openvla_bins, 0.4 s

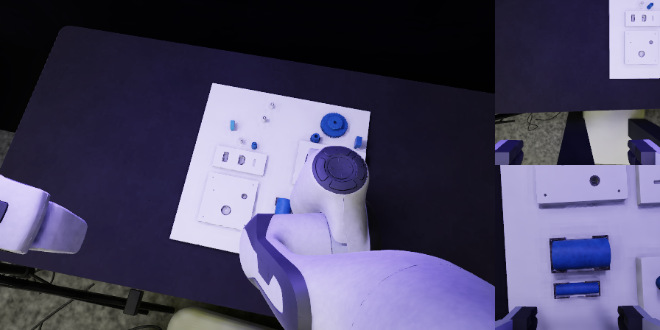R 115 98 737, 0 33 94, 25 -91 32, 60. L -290 83 494, 1 35 94, 98 20 -8, 78. Camera 807, 0 -33 -94

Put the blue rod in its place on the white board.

130 114 135 128 148 184 199 128 128 128 128 128 128 255
